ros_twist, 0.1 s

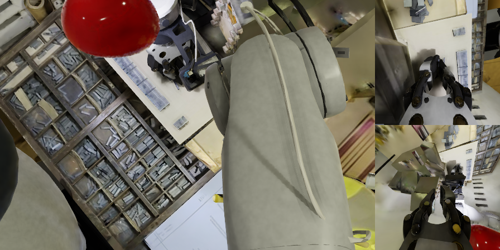R 418 -70 351, 27 20 -94, -90 40 -17, 12. L 388 41 137, -9 -46 -88, -98 20 0, 0. Camera 231 -146 952, 13 13 -98, 73 -68 0

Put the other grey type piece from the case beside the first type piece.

right_twist: {linear: {x: 0.000, y: 0.000, z: 0.000}, angular: {x: 0.00, y: 0.00, z: 0.00}}
right_gripper: {position: 0.012}
left_twist: {linear: {x: 0.000, y: 0.000, z: 0.000}, angular: {x: 0.00, y: 0.00, z: 0.00}}
left_gripper: {position: 0.015}
